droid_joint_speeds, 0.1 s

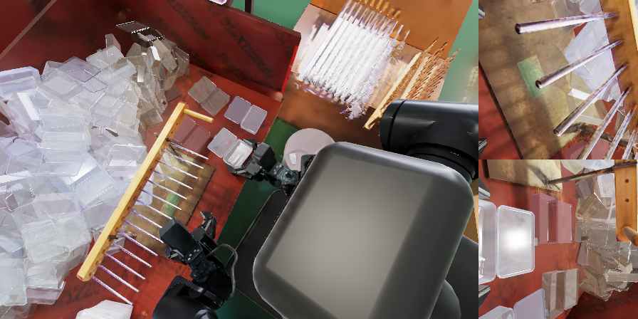R joints 39 -18 23 -122 -10 10 -32, 312 -155 21, 91 -5 -41, -6 -100 0, 86. L joints -4 55 -50 -141 78 30 66, 298 108 76, 65 -16 -74, -24 -97 1, 106. Camera 171 38 798, 15 -22 -96, -83 -55 0

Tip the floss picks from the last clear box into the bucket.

[0.05, -0.01, 0.01, -0.13, 0.01, 0.09, -0.03, 0.32, 0.00, 0.00, 0.00, 0.00, 0.00, 0.00, 0.00, 0.00]
